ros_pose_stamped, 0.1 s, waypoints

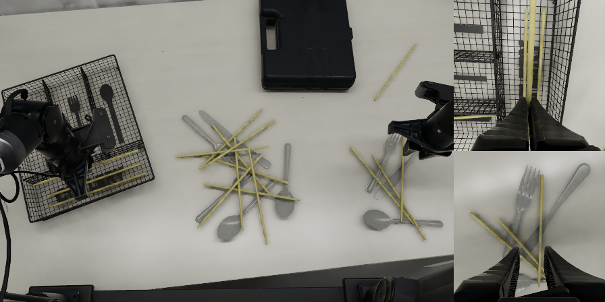R 287 -396 100, -2 4 -100, -23 -97 -4, 25. L 264 255 98, 2 -2 -100, -94 -33 -2, 3. Camera -2 0 849, 37 -3 -93, -3 -100 2
right_pose: {position: {x: 0.2867, y: -0.3959, z: 0.0995}, orientation: {x: -0.993, y: 0.114, z: 0.012, w: 0.021}}
right_gripper: {position: 0.0253}
left_pose: {position: {x: 0.2635, y: 0.2555, z: 0.0979}, orientation: {x: 0.816, y: -0.577, z: 0.014, w: 0.001}}
left_gripper: {position: 0.0034}

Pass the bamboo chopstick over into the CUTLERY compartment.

right_pose: {position: {x: 0.2903, y: -0.4100, z: 0.0975}, orientation: {x: -0.993, y: 0.122, z: 0.004, w: -0.001}}
right_gripper: {position: 0.0262}
left_pose: {position: {x: 0.2636, y: 0.2598, z: 0.0945}, orientation: {x: 0.817, y: -0.577, z: 0.005, w: -0.003}}
left_gripper: {position: 0.0000}
